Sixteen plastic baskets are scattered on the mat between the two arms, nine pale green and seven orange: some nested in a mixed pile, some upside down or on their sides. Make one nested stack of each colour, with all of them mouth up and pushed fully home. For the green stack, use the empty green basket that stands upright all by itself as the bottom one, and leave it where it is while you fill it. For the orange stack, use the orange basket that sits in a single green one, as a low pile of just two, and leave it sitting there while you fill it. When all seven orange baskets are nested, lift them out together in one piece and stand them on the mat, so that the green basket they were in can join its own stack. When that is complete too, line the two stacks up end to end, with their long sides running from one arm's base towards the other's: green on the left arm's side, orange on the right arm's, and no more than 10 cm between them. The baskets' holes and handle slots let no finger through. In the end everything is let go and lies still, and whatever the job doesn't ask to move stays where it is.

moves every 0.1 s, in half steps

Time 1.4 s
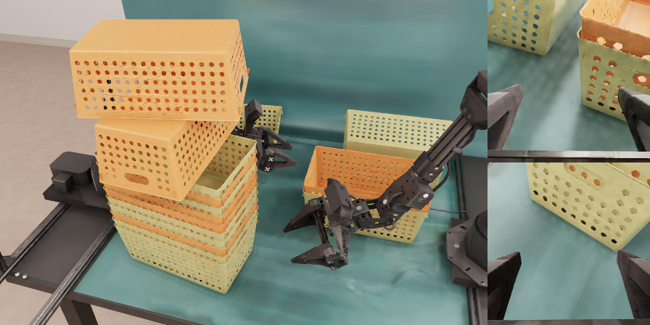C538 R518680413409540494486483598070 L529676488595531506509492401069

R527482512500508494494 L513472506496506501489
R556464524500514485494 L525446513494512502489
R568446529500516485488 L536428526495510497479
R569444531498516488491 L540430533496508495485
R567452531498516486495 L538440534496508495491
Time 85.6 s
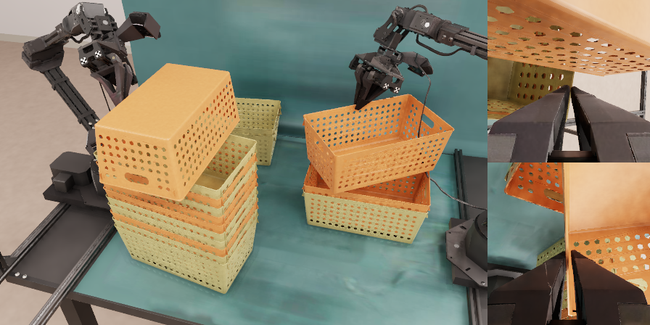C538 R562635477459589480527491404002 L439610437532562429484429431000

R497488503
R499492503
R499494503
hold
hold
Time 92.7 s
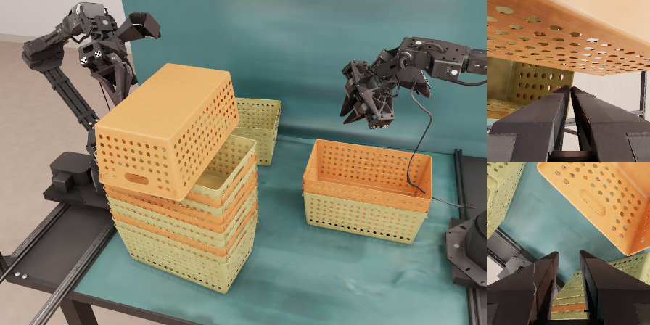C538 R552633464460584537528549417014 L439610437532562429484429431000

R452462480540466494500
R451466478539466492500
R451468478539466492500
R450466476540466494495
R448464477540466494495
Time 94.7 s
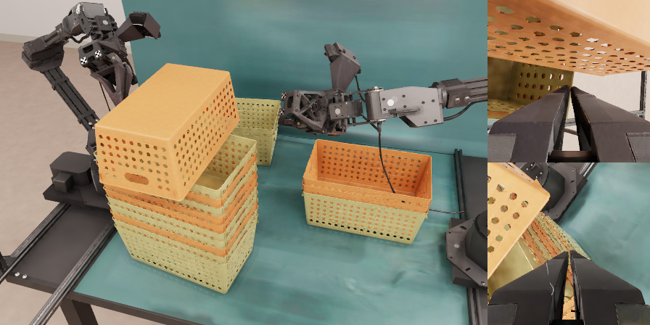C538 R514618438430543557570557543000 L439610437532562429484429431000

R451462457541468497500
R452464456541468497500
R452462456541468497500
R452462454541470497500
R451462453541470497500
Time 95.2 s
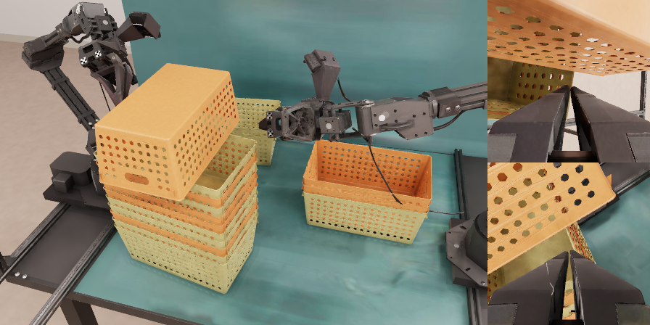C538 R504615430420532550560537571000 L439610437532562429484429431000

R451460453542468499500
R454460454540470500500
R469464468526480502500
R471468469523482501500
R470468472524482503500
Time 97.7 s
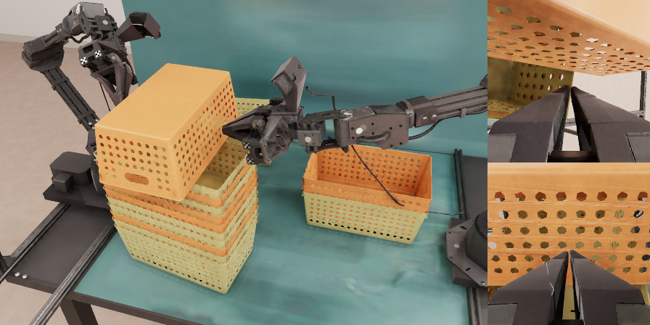C538 R488609418408519534534501594000 L439610437532562428484429431000

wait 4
R485498505 L515500493
R471500509 L532500488
R463504516 L542500487
R460516519 L540496487
R467520529501504496500 L533498492499496498500
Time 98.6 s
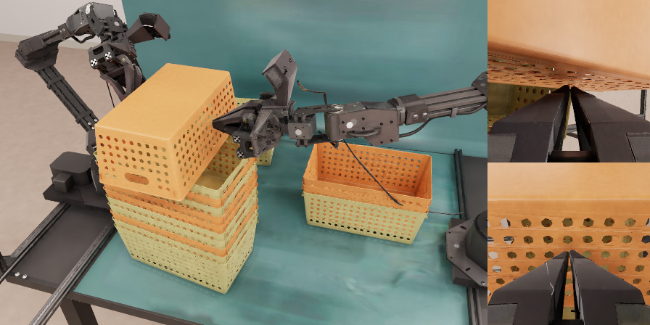C538 R483607419407517533533502594000 L444610435532563429484430431000

R476524531501506496500 L528498495
R484524535501506496500 L521498500501496496500
R488522527501504496500 L517500501
R488522523 L513498500
R487522525501504496500 L516500499499496498500
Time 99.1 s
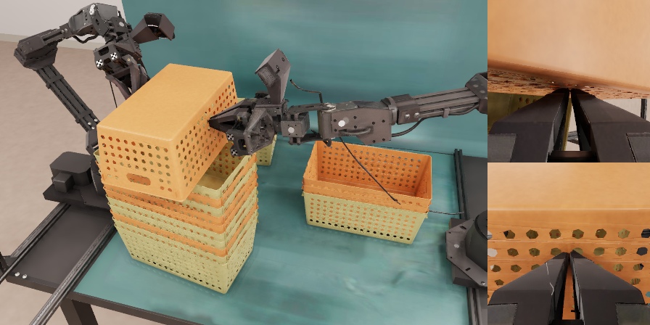C538 R482607422408518534535501594000 L447610434533562429484430431000

R488522533501506496500 L521500500499494498500
R487526538503508495500 L526502502501492497500
R486526542503508495500 L530500503501492497500
R488524542503508495500 L530500503501490497500
R490526541501508496500 L531502505501490497500
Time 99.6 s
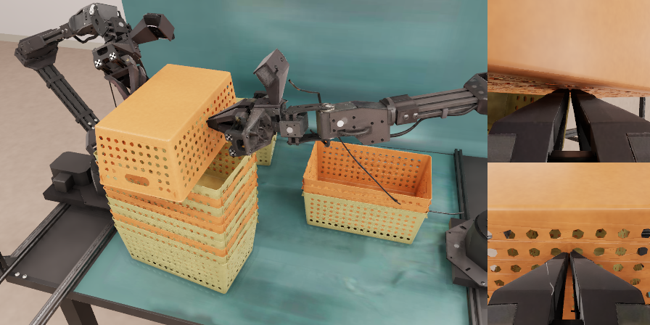C538 R481607421407517534534501594000 L446609434532562428483429431000

R489528543501508496500 L531502505501490497500
R491526543501508496500 L531502505501490497500
R490526541503508495500 L532500507501490496500
R491526543503508495500 L531502505501490497500
R490526541501508496500 L531500505501490496500
R491526543501508496500 L533502506501490497500
R490526541501508496500 L532500507501490496500
R491526543503508495500 L532502507501490496500
R491526545501508496500 L532502507501488496500
R491526543501508496500 L533502506503488495500
R489510543501508497500 L533486506503490495500
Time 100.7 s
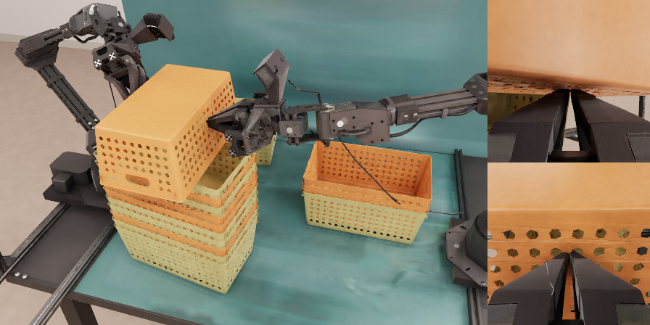C538 R481607421407517534534501594000 L446609434532562428483429431000

R487492544503508501500 L537470505501488496500
R487480544505508503500 L537458505501488497500
R487474546506510504500 L537452505503488497500
R497476549500510506500 L545454509499484498500
R506480551494510508500 L554462510494482500500
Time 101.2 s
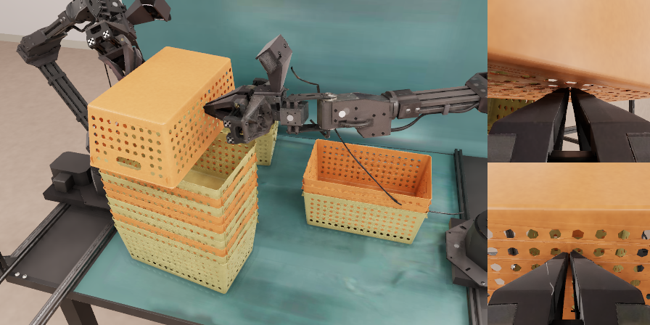C538 R481598420406512533534503594000 L446598433532560427482428433000

R504490553495510504500 L554480510494482500500
R500504552498510501500 L549496509500484500500
R494514552499510498500 L542506507502486499500
R492518553501510496500 L542510506504488501500
R493520551501510496500 L542512507504486501500
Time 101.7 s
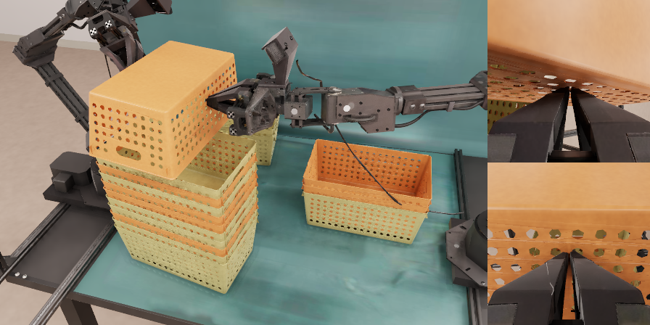C538 R482596420406510533534506594000 L447595434534558426484426435000

R493518551501510497500 L542512507504486499500
R491520551501510497500 L542512506504488499500
R492518555501510497500 L540514506504488501500
R492522555501510496500 L540512506504488501500
R492520555501510496500 L542512506504488499500
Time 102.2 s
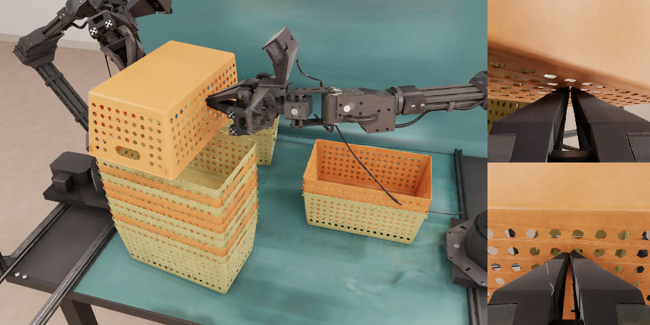C538 R482596420406510533534506594000 L448595434534558426484426435000

R492520555501510496500 L542514506504488499500
R494520552501510496500 L540514506504488501500
R492520555503510497500 L540514506504488501500
R492520555501510497500 L540514506504488501500
R492520555501510496500 L540512506504488499500
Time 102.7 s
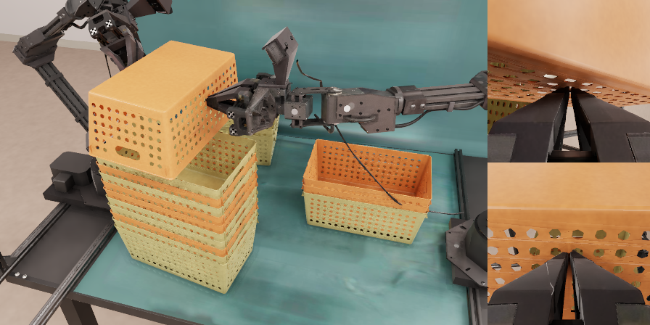C538 R482595420406510533534506594000 L448595434534558426484426435000

R492520555501510496500 L540512506504488499500
R492520555501510496500 L540512506504488499500
R492520555501510497500 L540514506504488501500
R492518555501510497500 L540514506504488501500
R492520555501510497500 L540512506504488499500
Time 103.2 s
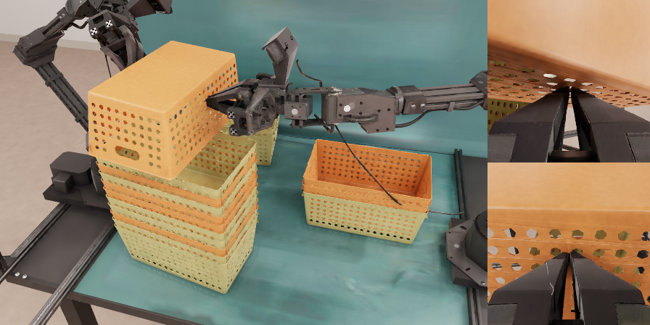C538 R482595420406510533533506594000 L448595434534558426484426435000

R492522555503510495500 L540514506502488499500
R493522557503512495500 L540512506503488501500
R504512558494512500500 L553504508494482502500
R515504560485512505500 L567494512486478502500
R532498559475512508500 L584488519477472505500
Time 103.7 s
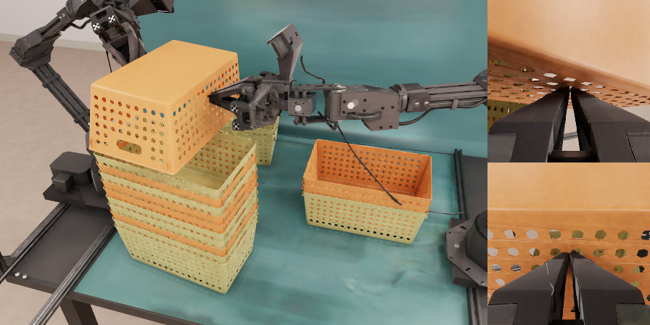C538 R484593420406509533534513593000 L450593434536553423486422440000

R540502561470512510500 L594490525471468507500
R547506563465514509500 L601498528466466511500
R548516564464514507500 L600506531464468513500
R549520568463516508500 L599510534463468514500
R550524572463518508500 L598512538461470517500
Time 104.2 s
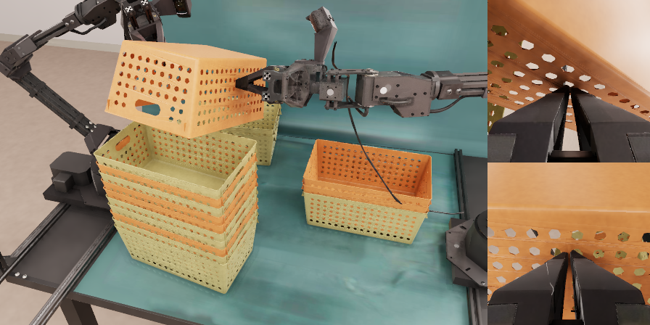C538 R496588421406507532532544584000 L463588438547534419499408461000

R548530573463518508500 L594516539459472517500
R548534577462518506500 L591516540457474518500
R546538580461520504500 L586518540457476518500
R545542582461522504500 L579520538457478518500
R543548583461524504500 L575522537457480518500
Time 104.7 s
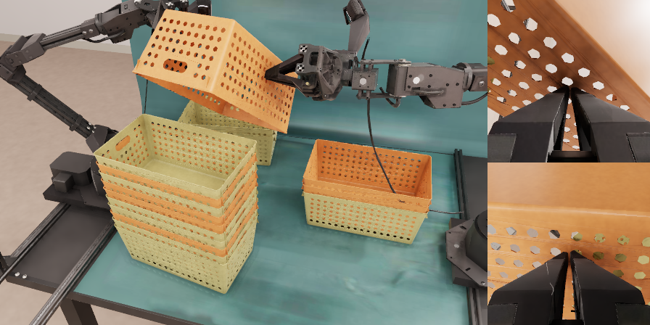C538 R509586425406507533528572564000 L479589445557516420513401490000

R541550583461524504500 L570522534458482520500
R541552581461524502500 L565524532460482519500
R541556581463524501500 L562524529458484520500
R540556580461524502500 L558524524458488520500
R540560580460524500500 L555522522460488519500
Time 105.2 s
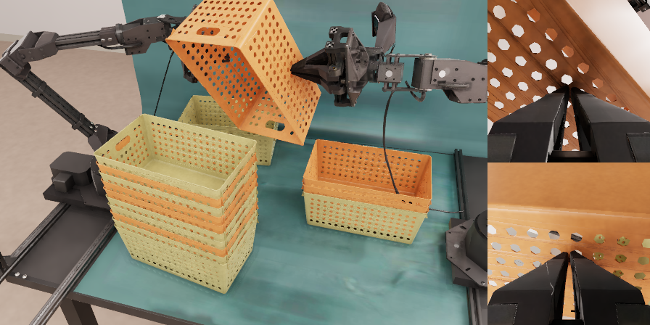C538 R520586430408508537522591535000 L492592452566501425525405520000

R539562576462524500500 L553526521460488519500
R538562574460524500500 L553528521461488521500
R536566573461524498500 L555530522459490522500
R537568570460524498500 L554530518459490524500
R535572569459524496500 L550526513459492524500
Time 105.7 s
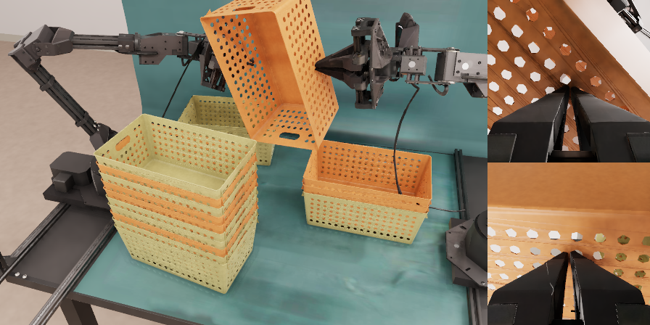C538 R532588436410512542514599502000 L504597458574492433535419548000

R536572568459524496500 L547526510457492524500
R536578566458524494500 L544524505457496524500
R536578566460526492500 L541524497457498524500
R537580564460526492500 L537520492457500522500
R536582560458524493500 L536518487456500520500
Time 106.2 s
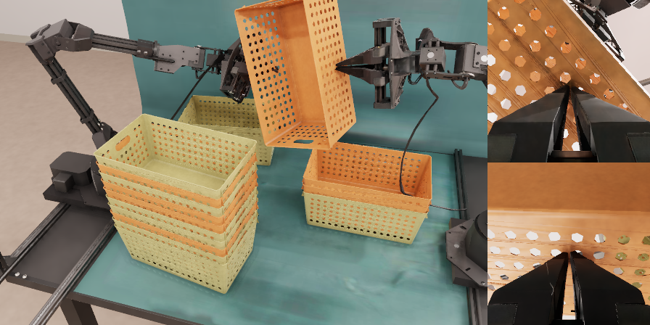C538 R543592443413519546505595470000 L517605465582490444542444572000

R535584556456524493500 L531516480458502520500
R533584552456524493500 L529514472458506520500
R534584546455522491500 L527512466458506520500
R532584542457522491500 L526508462456506520500
R531584538457520491500 L526502462457506518500
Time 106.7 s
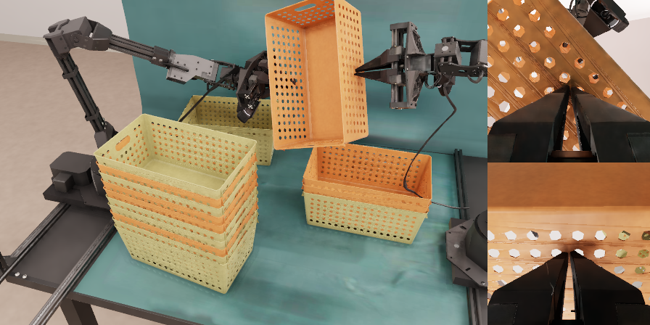C538 R553599449418530548495581441000 L526615468588492452545477586000

R530584535455518491500 L524498463457508516500
R532586534455518491500 L524494463456508514500
R531588530455518491500 L524490463456506512500
R527588527455518491500 L524488463457506511500
R528590522455516491500 L524488463457506511500
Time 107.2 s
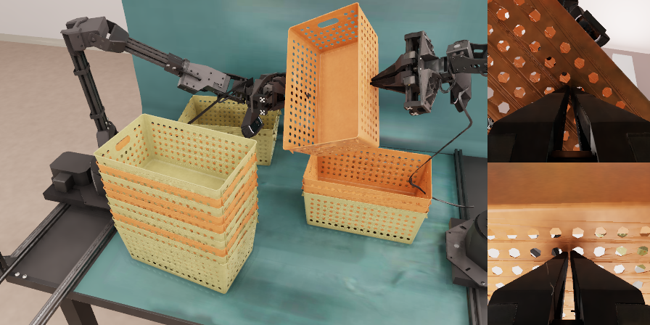C538 R563607452422542546485559421000 L534624468590496457543512589000

R525592519453516490500 L524490465456506512500
R525592519453514492500 L526490462456506512500
R524596515451514492500 L525490460457506510500
R526596515451514492500 L525488459456508508500
R522600510451510492500 L522488457458508507500
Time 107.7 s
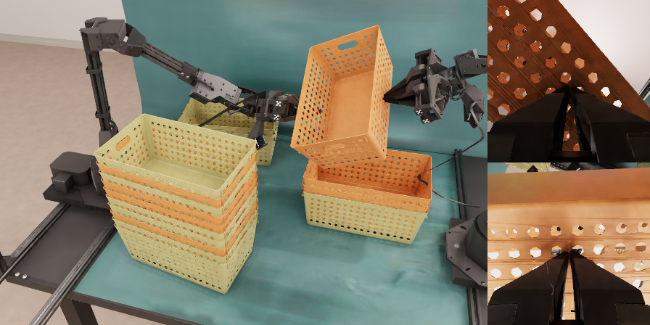C538 R571618454426554540476533409000 L541634469592501461534545582000

R518594509456508493500 L520482456461508504500
R511584507462506493500 L513472456468508500500
R504576507467506496500 L509464455475510493500
R502570506471504495500 L507458456480510490500
R500566506475504493500 L506454452482510489500
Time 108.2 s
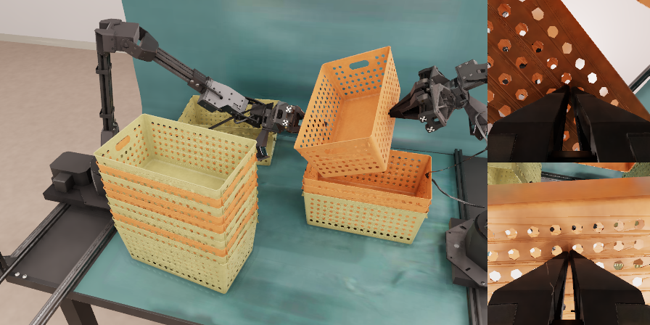C538 R575627454427560533471517406000 L545642469593504463527561574000

R498558507477502495500 L504448455484510488500
R496558508479502494500 L502446453484510488500
R499558509479502494500 L501444451485510486500
R499558509479502494500 L501444451485510486500
R499556509479502494500 L501448449485512486500
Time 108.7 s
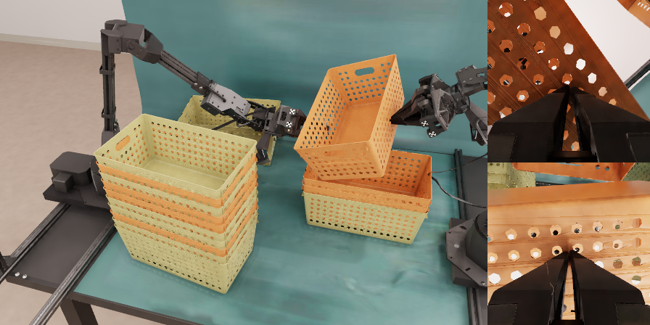C538 R576631453427561529471511405000 L546646470593505464523567571000

R497552509481502493500 L500440448487512485500
R493544511484502495500 L498436448491512484500
R493542511486502494500 L497432451493512483500
R493540511486502494500 L496432449493512483500
R493540511486502494500 L496434449493512483500
R493540511486502496500 L496434449493512483500
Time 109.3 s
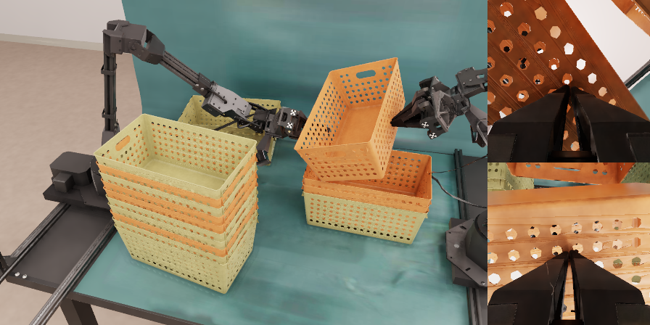C538 R576632453427562528471510405000 L547646470593505464523568570000

R493540511488502495500 L496432449493512483500
R491538511487502494500 L497432451493512483500
R491538511487502494500 L496430447494512481500
R492538513488502495500 L496434449495512483500
R491536511486502496500 L496434449495512483500
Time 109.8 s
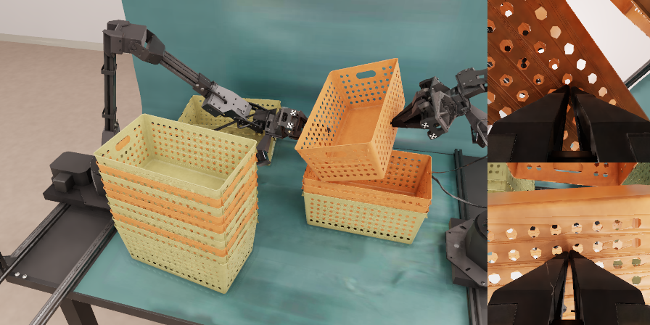C538 R577632453427562529471510405000 L547647470593506464523568569000

R491536511486502496500 L496432449494512481500
R491536511486502496500 L496432449494512481500
R491538511486502496500 L496432449495512483500
R491538511486502496500 L496432447495512483500
R494538513487502494500 L496430449494512481500
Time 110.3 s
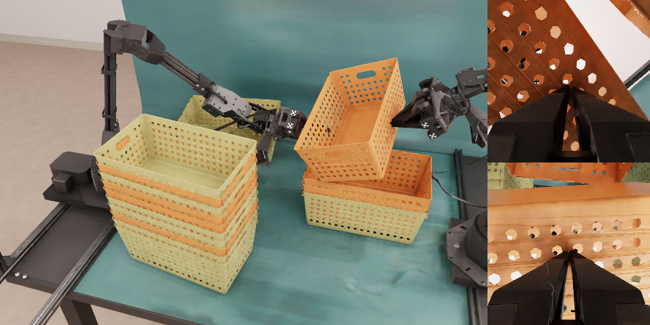C538 R576632453427562528471509405000 L547647470593506464523568569000

R494536513487502494500 L496430447494512481500
R495566512481504493500 L500444448489512485500
R500592515475506495500 L504458448486512488500
R500604515477506493500 L503472444486514488500
R497600516481506493500 L501472443490516482500
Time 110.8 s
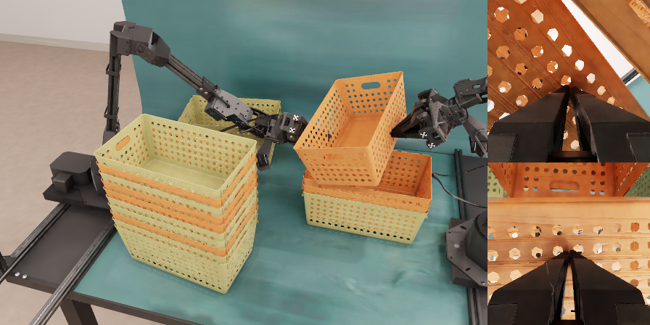C538 R578640454428564526470506405000 L548653472594508465519572567000

R492588513486504494500 L499472437494516481500
R489576512488502495500 L496474428496518480500
R489558512488504495500 L492464421496520482500
R491540511489504497500 L492454415496522482500
R502532512489506497500 L482458418498520486500
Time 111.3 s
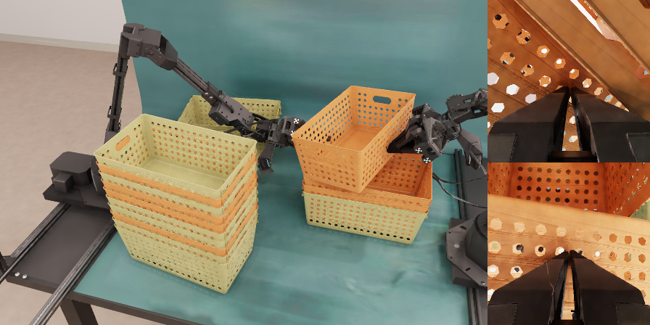C538 R577649453429567523473505404000 L549656475594505467519572566000

R512528513491508497500 L476460419498520488500
R521528512490510495500 L470460426499518490500
R523528507489508493500 L466464433498518492500
R533514498490504495500 L453454450498514492500
R539504492490504495500 L447446477496508493500
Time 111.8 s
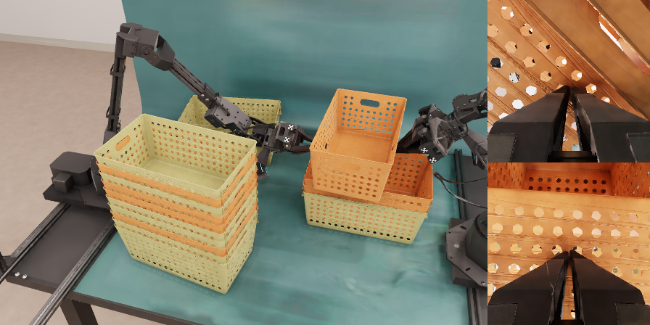C538 R582649453432569525470504405000 L544655466591504460526571566000

R531504492491502497500 L456450499496502493500
R516476497491502497500 L472428505496500493500
R504446501491500499500 L483404505494500494500
R499458504492500501500 L487418506494500494500
R498486507492502501500 L489440506496500493500
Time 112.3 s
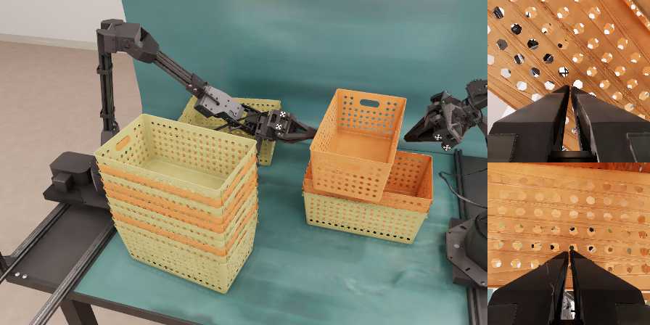C538 R585641452432569524470504405000 L541646466591504458526571565000

R498508507491502499500 L491458505498500492500
R498510507491502499500 L493462504496500493500
R496512508491502499500 L494460506495498491500
R496512508491502499500 L494462506495498491500
R497512505494502500500 L495470504496500493500
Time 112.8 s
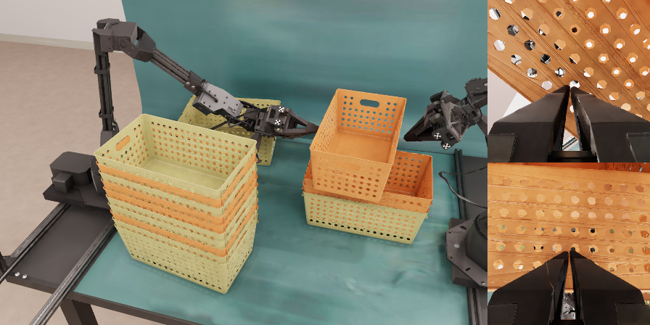C538 R585641452432570523470502405000 L540643466591502459528571564000

R497506505 L496484501
R499504503 L498494501
R501504502
hold
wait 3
R515496487502492493514 L480494496509506495514
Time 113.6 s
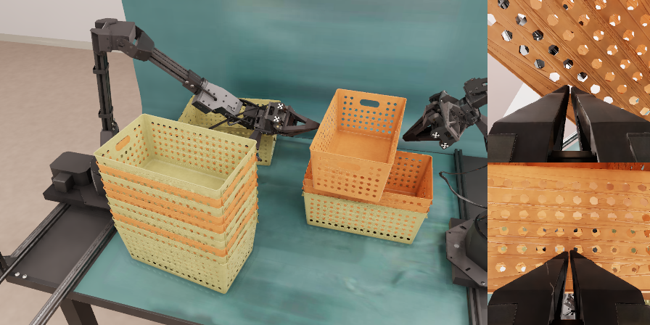C538 R585641453432570523470501405001 L540641466591500458530571564001

R530490476504482486507 L463484495517512488506
R538476469509472482507 L451480491526518483500
R542468466512466479500 L446478488532522481500
R531464473513464481508 L447480479534524481505
R522464478513462481506 L453478477533524479506
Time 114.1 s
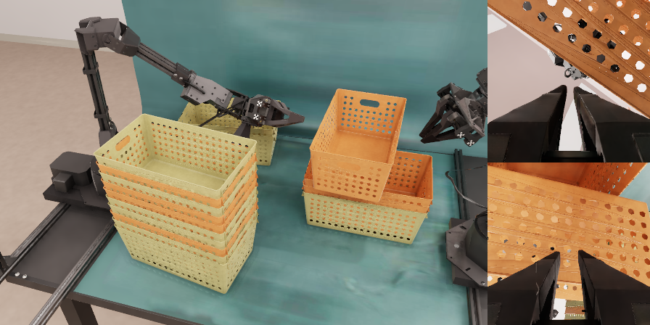C538 R592637447438577512493510401013 L529634463583497445548553570005

R511464488512460484509 L458478474533524479506
R506466494511460482506 L462480474533524479500
R500466500510460484509 L466480473533524479500
R494466500510458484506 L471476474533524477500
R490468503510456484509 L473472473534526476500
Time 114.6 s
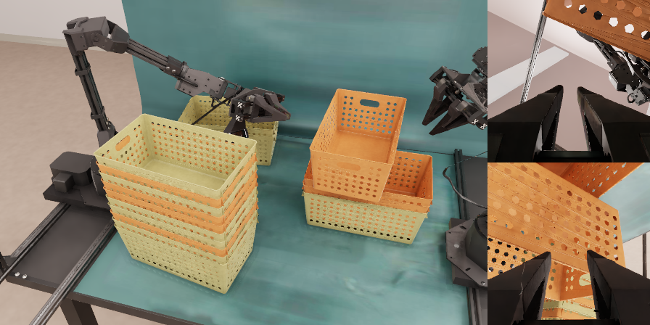C538 R593630446445584501523516404026 L520629457571500429568527568009

R487470506510456486506 L473470473534526475500
R485472507510456486509 L475468474534524475507
R483474507510456486506 L476470476534524475507
R482474508510456486508 L475470474534524475506
R480474511510456486505 L475470474534524475500
